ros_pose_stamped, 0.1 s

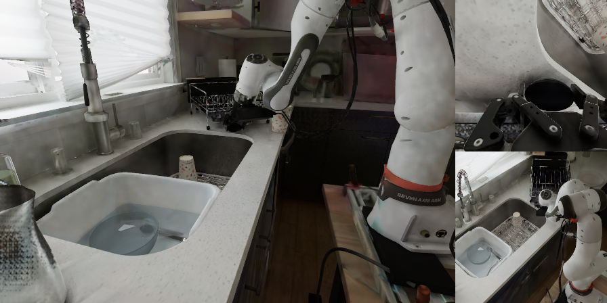R 534 -364 13, 31 -43 -85, 80 60 0, 72. Camera 296 625 305, 25 -90 -37, -96 -26 0
pose: {position: {x: 0.5338, y: -0.3643, z: 0.0128}, orientation: {x: 0.432, y: 0.859, z: -0.125, w: 0.246}}
gripper: {position: 0.0725}

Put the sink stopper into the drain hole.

pose: {position: {x: 0.5150, y: -0.3385, z: 0.0100}, orientation: {x: 0.433, y: 0.859, z: -0.123, w: 0.242}}
gripper: {position: 0.0497}
